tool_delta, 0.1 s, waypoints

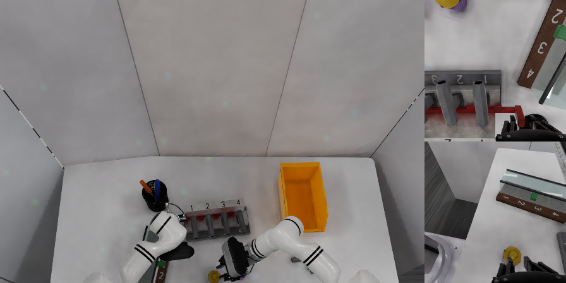R 32 1264 237, -49 86 -13, -26 0 97, 26. L -130 1281 411, -5 93 37, -99 0 -12, 22. Camera 1359, 0 88 48, 100 0 0

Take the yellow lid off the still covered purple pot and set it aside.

R500500500500500500501 L500497480500500500501
